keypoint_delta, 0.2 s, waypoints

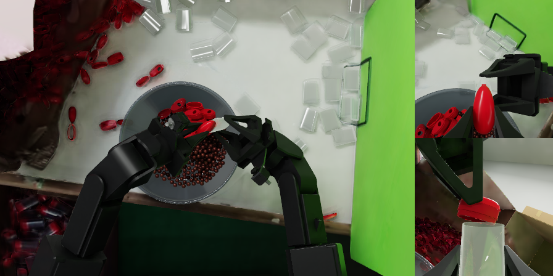R 30 1083 86, -80 -44 40, 60 -56 57, 38. L -15 1042 73, 74 54 39, 57 -21 -79, 18. Camera 1298, 0 100 6, 100 0 0

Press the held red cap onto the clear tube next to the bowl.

R498499500504495502497502494 L504499500493503510510497488
